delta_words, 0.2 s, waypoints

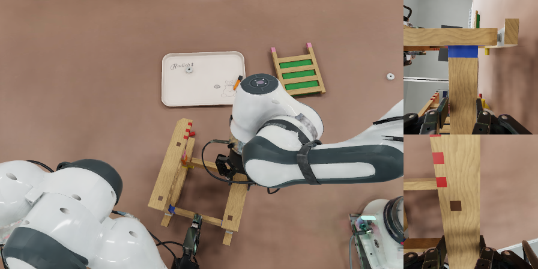R 84 847 172, -3 93 -35, 96 -7 -26, 44. L -34 949 88, 26 9 96, 4 99 -10, 38. Camera 1034, -2 94 35, 100 2 0

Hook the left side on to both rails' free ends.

R right 9 down 2 near 5 tipaway 2 tipleft 3 close 40 L right 5 down 8 near 3 tipaway 2 tipleft 3 close 38
